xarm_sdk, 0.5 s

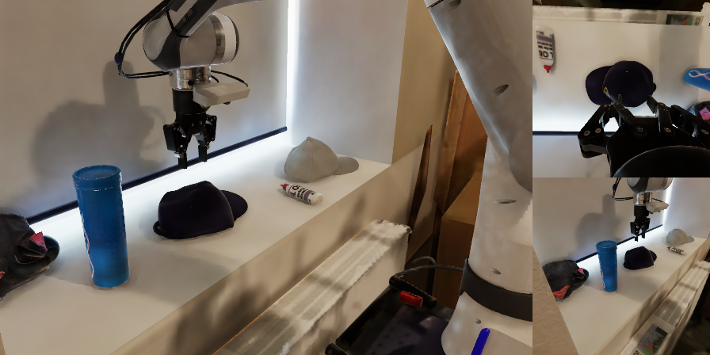R 668 -57 161, 0 1 -100, -1 100 1, 58. Camera -60 630 497, 57 -74 -35, -80 -60 0
arm.set_servo_cartesian([668.1, -56.8, 161.5, 179.4, 0.2, -179.7])
arm.set_gripper_position(564)

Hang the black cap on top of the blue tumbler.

arm.set_servo_cartesian([670.2, -59.2, 155.6, 179.9, -0.3, -179.7])
arm.set_gripper_position(560)
